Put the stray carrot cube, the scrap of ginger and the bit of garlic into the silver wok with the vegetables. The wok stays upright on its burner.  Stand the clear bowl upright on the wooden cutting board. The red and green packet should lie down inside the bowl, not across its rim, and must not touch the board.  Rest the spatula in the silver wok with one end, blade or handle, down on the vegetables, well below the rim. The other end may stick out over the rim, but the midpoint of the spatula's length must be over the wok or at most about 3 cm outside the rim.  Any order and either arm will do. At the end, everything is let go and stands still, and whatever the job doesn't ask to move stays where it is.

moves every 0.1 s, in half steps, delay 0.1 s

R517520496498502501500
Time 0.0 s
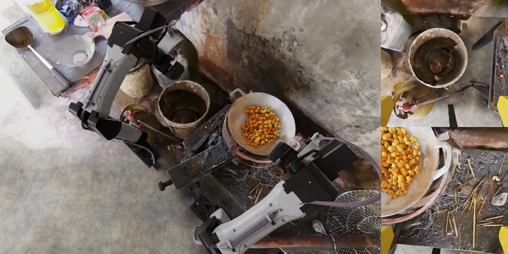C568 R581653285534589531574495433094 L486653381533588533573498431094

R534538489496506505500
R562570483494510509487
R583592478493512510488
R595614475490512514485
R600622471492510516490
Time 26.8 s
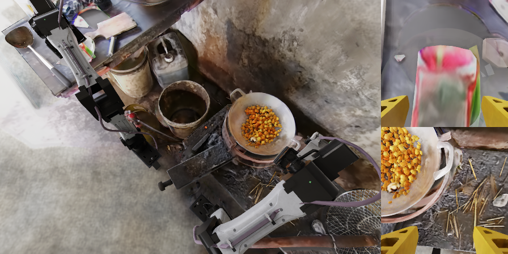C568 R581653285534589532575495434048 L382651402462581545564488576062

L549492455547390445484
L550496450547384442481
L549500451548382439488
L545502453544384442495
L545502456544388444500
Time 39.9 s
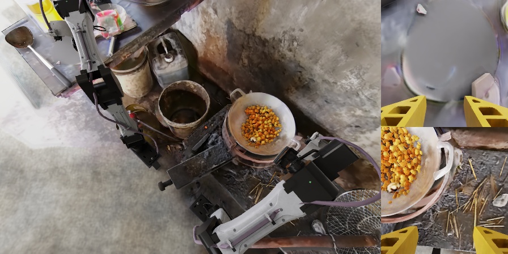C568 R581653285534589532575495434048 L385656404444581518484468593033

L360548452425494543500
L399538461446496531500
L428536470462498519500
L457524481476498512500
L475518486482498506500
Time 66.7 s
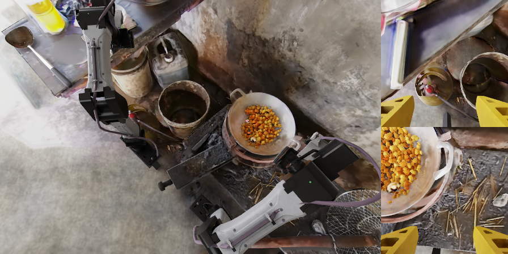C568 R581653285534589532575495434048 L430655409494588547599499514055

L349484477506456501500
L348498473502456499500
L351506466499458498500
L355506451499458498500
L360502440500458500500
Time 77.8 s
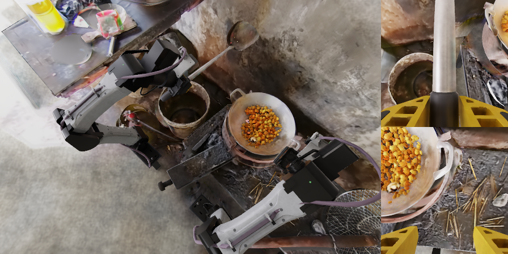C568 R581653285534589531575495434048 L504653360553577534554499416024

L584578377485558538490
L565574378489554537490
L553568384493548535490
L540570418496534532490
L533572447496522532490
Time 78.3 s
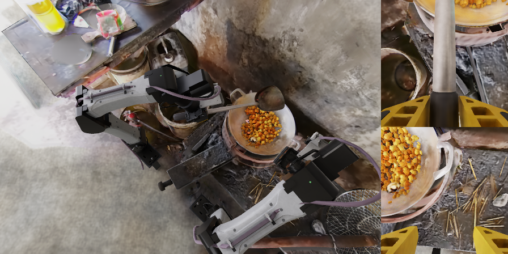C568 R581653285534589531575495434048 L519667334543590507518499402024

L527572476498510531490
L522570489499506530490
L514558492501504522490
L508548494500504514490
L503536493503504510490
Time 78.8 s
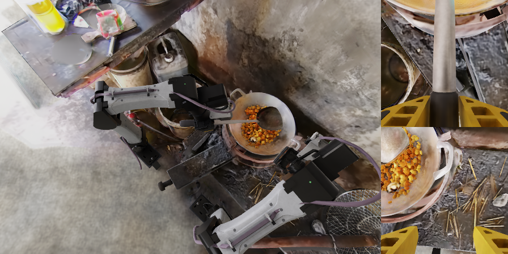C568 R581653285534589531575495434048 L524677330530595502512498401024

L500536493501504512490
L497536492502502513490
L497536492502502513490
L495536493502502513490
L495536493500502514490
L497534495501502512531
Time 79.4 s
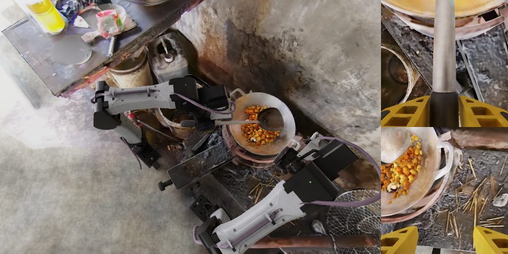C568 R581653285534589531575495434048 L525678329530595502511498401024

L497524500501500509531
L497512500501500504523
L497510502
L497508502
L498506501
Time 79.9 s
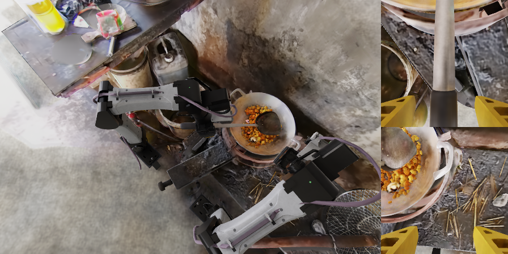C568 R581653285534589531575495434048 L525681329527596502511499401053

hold
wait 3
L496480501
L493462500
L489424498501500492500
L490388500503500476500
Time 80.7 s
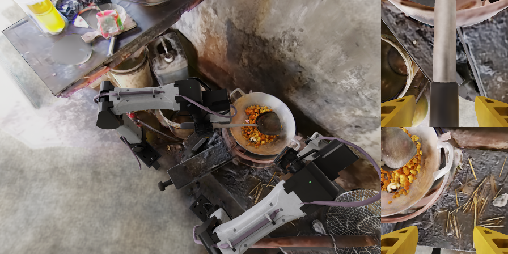C568 R581653285534589531575495434048 L522680329523597502511499401053

L480380499503500463500
L469380498504500453500
L466396497505500455500
L473416497503500463500
L487448499503500476500
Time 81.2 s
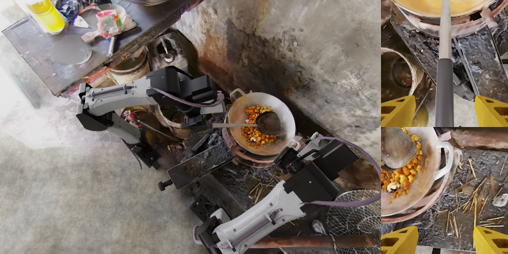C568 R581653285534589531575495434048 L517662328541591503510499401053

L497468500502500486500
L500476500500500490500
L500478500500500490500
L500478500500500490500
L499478498500500490500
L497480500500500493500
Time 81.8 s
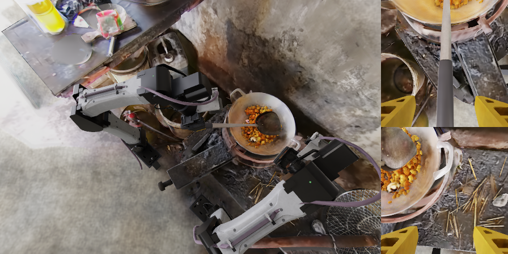C568 R581653285534589531575495434048 L516659328546589504511499401053

L499484498500500493500
L502486499
L502490499
L502492499
hold
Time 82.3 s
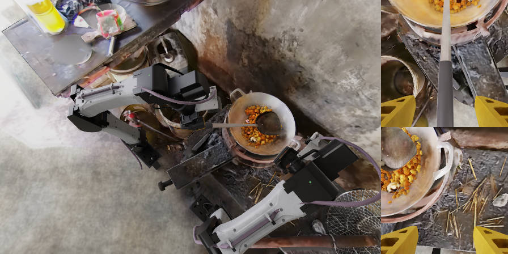C568 R581653285534589531575495434048 L516657328548587504511499401053

hold
hold
hold
hold
hold
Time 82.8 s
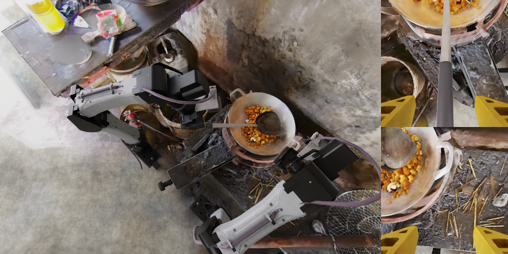C568 R581653285534589531575495434048 L516657328549587504511499401053

hold
hold
hold
hold
hold
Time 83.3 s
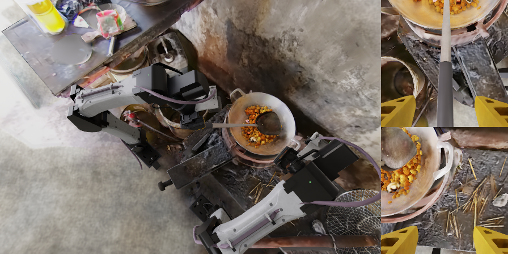C568 R581653285534589531575495434048 L516657328549587504511499401053

hold
hold
hold
hold
hold
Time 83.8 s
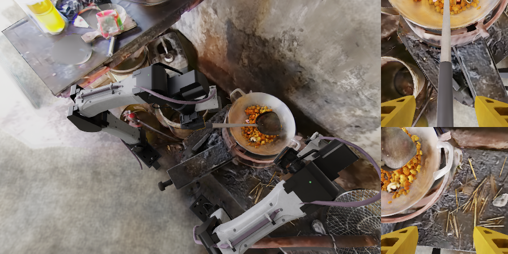C568 R581653285534589531575495434048 L516657328549587504511499401053

done
